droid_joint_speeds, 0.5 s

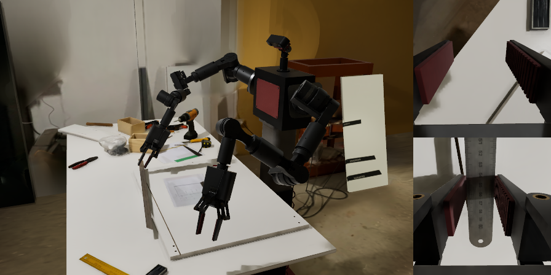R joints -23 72 44 -66 35 84 -26, 657 -121 75, 49 -6 -87, 86 -9 50, 28. L joints 49 64 -103 -83 -12 109 -45, 591 669 147, 34 26 -91, 61 -79 0, 54. Camera 935 1615 851, -32 -88 -34, -94 34 0

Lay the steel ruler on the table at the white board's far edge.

[0.07, 0.12, 0.10, 0.68, -0.17, -0.51, -0.32, 1.00, 0.00, 0.00, 0.00, 0.00, 0.00, 0.00, 0.00, 0.34]
